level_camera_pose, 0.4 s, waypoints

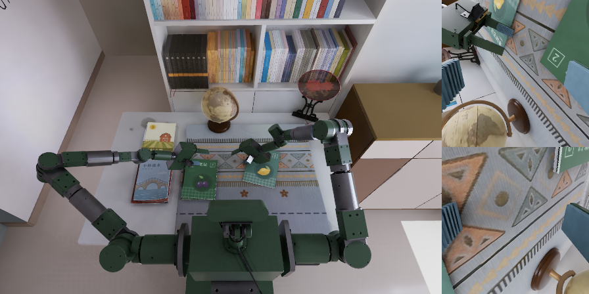R 89 1145 712, -65 74 17, -71 -68 18, 86. L -104 1041 646, 78 56 29, -53 83 -20, 86. Camera 1191, -1 83 56, 100 1 0
R522786428435574517429432518086 L474760412578556529447583480086

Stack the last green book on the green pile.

R531786425434574515428432515086
